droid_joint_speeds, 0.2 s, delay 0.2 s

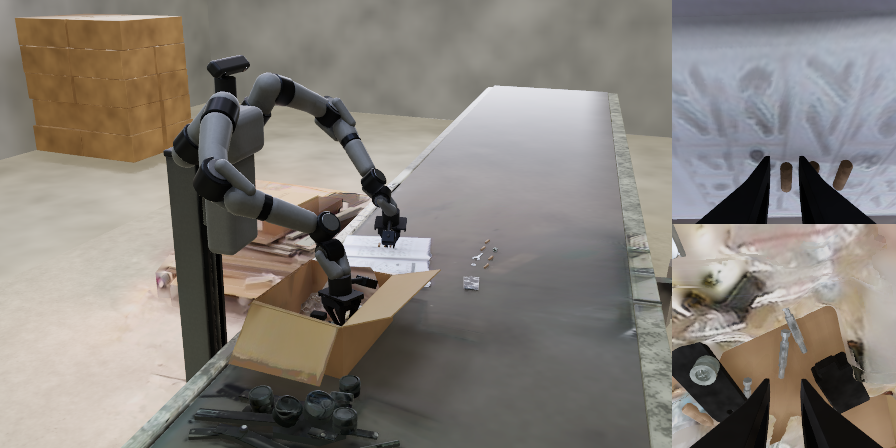R joints -44 54 -63 -98 11 55 -37, 431 -281 39, 9 -5 -99, 87 -48 11, 19. L joints -54 53 -82 -92 -4 46 -49, 385 332 19, -5 25 -97, -98 -19 0, 18. Camera 903 -1660 839, -32 89 -34, 94 34 0

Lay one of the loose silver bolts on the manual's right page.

[0.08, -0.07, 0.02, 0.09, -0.03, -0.03, 0.04, 0.86, -0.14, 0.14, -0.03, -0.19, 0.03, -0.04, -0.05, 0.79]
